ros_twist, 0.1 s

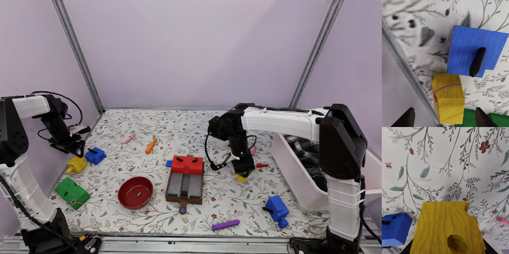R 248 -174 97, 2 -28 -96, 100 7 0, 60. L 329 510 83, 2 -1 -100, -31 -95 0, 70. Camera -172 9 649, 77 2 -64, 2 -100 -1

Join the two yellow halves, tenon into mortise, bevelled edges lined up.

right_twist: {linear: {x: 0.000, y: 0.000, z: 0.000}, angular: {x: 0.00, y: 0.00, z: 0.00}}
right_gripper: {position: 0.019}
left_twist: {linear: {x: -0.003, y: 0.005, z: 0.002}, angular: {x: 0.00, y: 0.00, z: 0.00}}
left_gripper: {position: 0.069}
